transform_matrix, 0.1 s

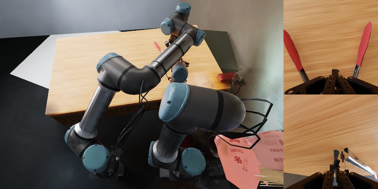R 619 -212 22, 82 -16 -55, 20 98 0, 8. L 702 -181 18, 0 0 -100, 4 -100 0, 1. Camera -93 27 783, 50 0 -87, 2 -100 2
right matrix: -0.543 0.197 0.816 0.619 0.109 0.980 -0.164 -0.212 -0.833 0.000 -0.554 0.022; gripper: 0.008
left matrix: 0.999 0.041 0.002 0.702 0.041 -0.999 -0.003 -0.181 0.002 0.003 -1.000 0.018; gripper: 0.001

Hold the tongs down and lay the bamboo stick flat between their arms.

right matrix: -0.543 0.197 0.817 0.619 0.109 0.980 -0.164 -0.212 -0.833 0.000 -0.553 0.022; gripper: 0.000
left matrix: 0.999 0.043 0.004 0.695 0.043 -0.999 -0.005 -0.182 0.004 0.005 -1.000 0.017; gripper: 0.000
